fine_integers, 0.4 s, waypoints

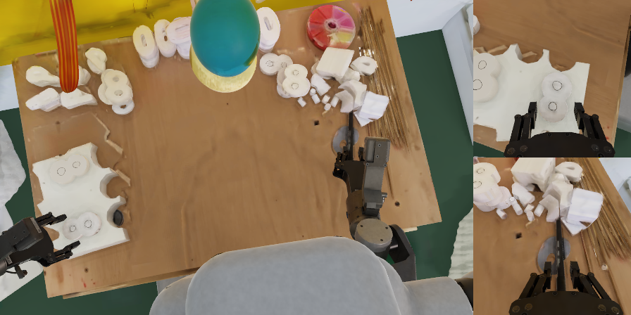R 267 -237 46, 72 -16 -67, -22 -98 0, 25. L 196 347 93, 25 -69 -67, -94 -34 0, 51. Camera 108 30 1248, 15 -2 -99, -16 -99 0
26718,-23716,4559,27778,-3114,12352,2519,19626,34705,9308,20588,-14425,9041,5082

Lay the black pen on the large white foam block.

26736,-23688,4556,27769,-3001,12368,2510,19461,35130,11168,20549,-14470,9026,5184
